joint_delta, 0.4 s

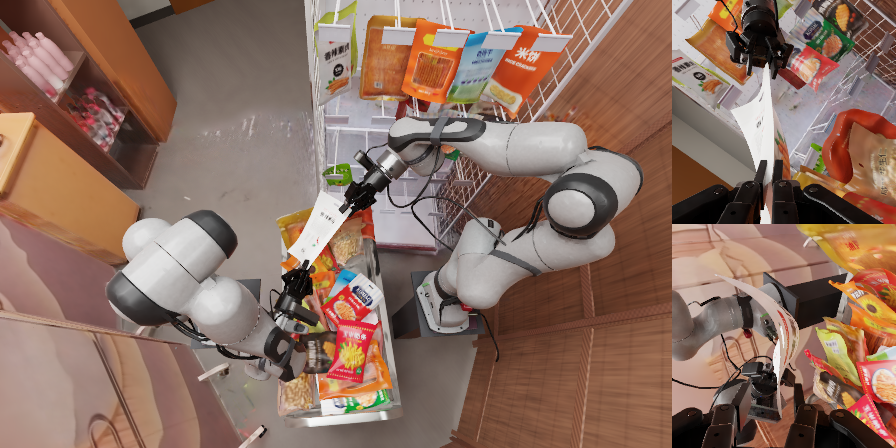R joints 71 -24 -43 -154 52 117 -22, 211 -52 390, -51 71 -49, 6 -54 -84, 40. L joints -100 13 -31 -162 75 81 -124, 66 81 304, 90 -43 1, -25 -56 -79, 8. Camera -244 9 1275, 42 -3 -91, -5 -100 1

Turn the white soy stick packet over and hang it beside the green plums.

R481496519487507507484501 L500500500500500500500492
